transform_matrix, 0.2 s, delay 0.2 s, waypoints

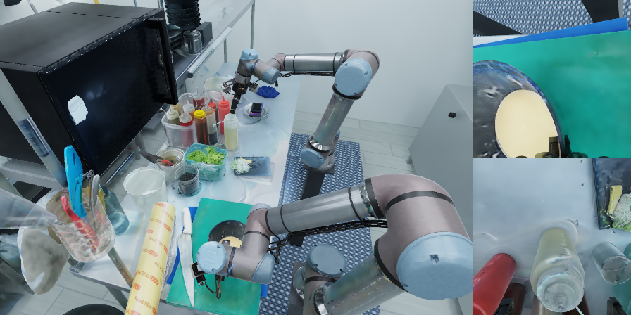R 500 -362 265, 26 2 -96, -9 100 0, 87. L 323 382 115, 3 -42 -91, -8 90 -42, 5. Camera 174 803 1023, 19 -71 -68, -97 -26 0
right matrix: -0.961 -0.087 0.262 0.500 -0.085 0.996 0.019 -0.362 -0.263 -0.004 -0.965 0.265; gripper: 0.087
left matrix: -0.996 -0.084 0.030 0.323 -0.088 0.902 -0.422 0.382 0.008 -0.423 -0.906 0.115; gripper: 0.005

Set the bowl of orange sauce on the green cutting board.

right matrix: -0.960 -0.089 0.264 0.500 -0.086 0.996 0.023 -0.362 -0.265 -0.001 -0.964 0.265; gripper: 0.088
left matrix: -0.996 -0.083 0.034 0.289 -0.090 0.902 -0.423 0.509 0.005 -0.424 -0.906 0.106; gripper: 0.000
